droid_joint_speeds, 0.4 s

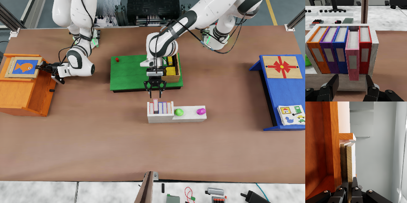R joints -88 -39 108 -153 -51 115 60, 344 -703 210, -4 -100 0, 0 0 100, 9. L joints -24 30 -34 -112 99 124 -126, 522 36 166, 83 2 -55, 2 -100 0, 52. Camera 853 32 1049, -32 -1 -95, 0 100 -1

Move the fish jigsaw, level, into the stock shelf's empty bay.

[0.00, 0.00, 0.00, 0.00, 0.00, 0.00, 0.00, 1.00, 0.00, 0.00, 0.00, 0.00, 0.00, 0.00, 0.00, 0.42]
